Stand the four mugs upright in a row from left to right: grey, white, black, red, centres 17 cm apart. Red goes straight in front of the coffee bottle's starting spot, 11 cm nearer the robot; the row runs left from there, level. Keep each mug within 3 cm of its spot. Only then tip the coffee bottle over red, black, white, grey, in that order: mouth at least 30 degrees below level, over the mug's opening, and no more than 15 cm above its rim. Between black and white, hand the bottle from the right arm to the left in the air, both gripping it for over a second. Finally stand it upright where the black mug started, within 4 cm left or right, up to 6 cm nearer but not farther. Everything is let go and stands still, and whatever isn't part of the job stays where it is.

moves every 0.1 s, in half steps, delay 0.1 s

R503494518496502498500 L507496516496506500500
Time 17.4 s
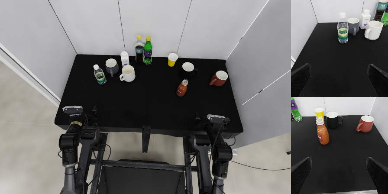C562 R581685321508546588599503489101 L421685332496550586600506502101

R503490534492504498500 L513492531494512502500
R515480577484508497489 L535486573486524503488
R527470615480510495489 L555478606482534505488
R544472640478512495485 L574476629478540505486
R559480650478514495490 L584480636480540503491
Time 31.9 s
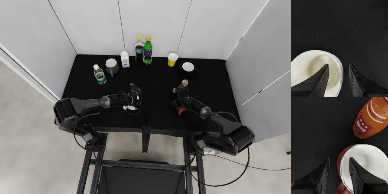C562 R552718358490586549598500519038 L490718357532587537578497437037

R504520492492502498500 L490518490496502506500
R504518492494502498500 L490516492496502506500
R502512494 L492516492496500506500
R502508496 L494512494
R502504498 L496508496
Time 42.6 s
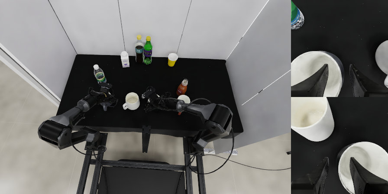C562 R508719353468587537577500564038 L445719365514588545596499471037

R502504498 L498504498
hold
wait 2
R504488498 L500490500
R504476498 L500480498
R510442492 L498456494
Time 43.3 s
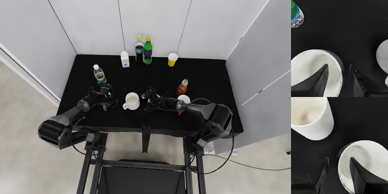C562 R509719352470588537577500564038 L445720364514589544596499471037

R511406487 L498430492
R550408510513508517511 L501406488508500496509
R590426534523516533511 L505396484514504493509
R630458548538528540513 L516398489531508487518
R646474552550536544508 L528402497545514480514
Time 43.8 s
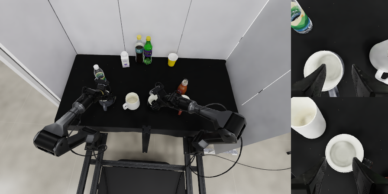C562 R524708354465582545583505556052 L444704363516585551596499471052

R648466554562542537512 L532404503555514476520
R649452558569546531508 L532404503561516475514
R641448564573548521511 L528404497561514475519
R635452570575548513508 L524402491561514475514
R607458555562538503506 L518418489547510480511
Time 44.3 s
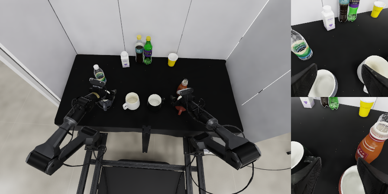C562 R552705364471553580595505531068 L449688363531559574593498463081

R584458540548532500500 L512436489535508484505
R545470522528516499500 L508460492520504491500
R521478513516508499500 L506480494510502496500
R506484508510502500500 L504488496506502496500
R502488506508500500500 L502490496
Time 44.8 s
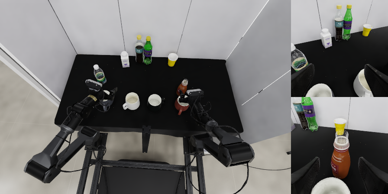C562 R565701369485532594599501515071 L451679362538542583591498459088

R502488504506500500500 L502488496
R502488504506500500500 L502488496
R500490504 L502490498
R500492504 L500494500
R500494502 L500496500
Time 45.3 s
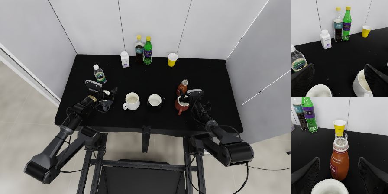C562 R565700370486530594599500515071 L451678362539540583591498458088

hold
hold
hold
hold
R499500512
R495502524
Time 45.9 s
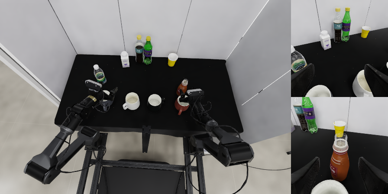C562 R565700370485530594599500515071 L451678362540540583591498458088

R492506546
R491510560
R491512560
R490516556
R494510540
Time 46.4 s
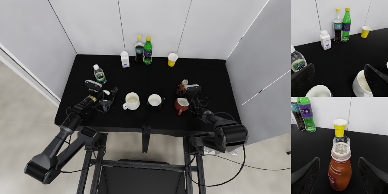C562 R563704381485532594599501515071 L451678362539540583591498458088

R495506528
R497500516
R498498508
R498498504502502500460
R498498504502502500460
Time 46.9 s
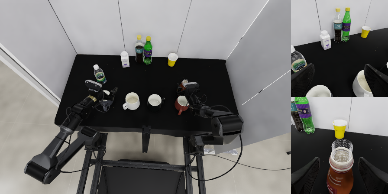C562 R563705384486531594599501515058 L451678362539540583591498458088

R500498502502500500460
R498498502502500498461
R498498500500500498461
R498498500500500500461
R500486504
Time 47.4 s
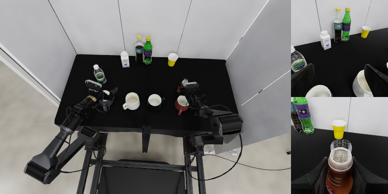C562 R563705384486531594599500514040 L451678362539540583591498458088

R498474506
R500442508
R500410508
R500402506508500502490
R500412502508500502490
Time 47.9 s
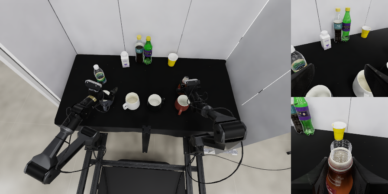C562 R563699385486534593599501514040 L451678362539540583591498458088

R500442500506500500490
R500462500
R502472500506500502490
R502474502508500502490
R500472502508500502490
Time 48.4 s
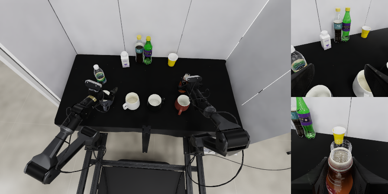C562 R563693385486534593599500515040 L451678362539540583591498458088

R500472502508500502490
R500476502508500502490
R500486502
R500492502
R500494502
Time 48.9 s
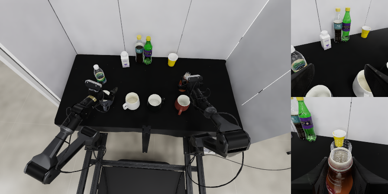C562 R563690385486532594599500515040 L451678362539540583591498458088

R500496500
R502496500
hold
hold
hold
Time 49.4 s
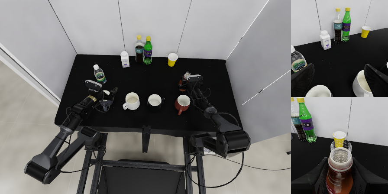C562 R563689385486530594599500515040 L451678362539540583591498458088

hold
R504500494502498490490
R505500488503494480490
R511500470510488456490
R514504455513482433490
R518508445514478417490
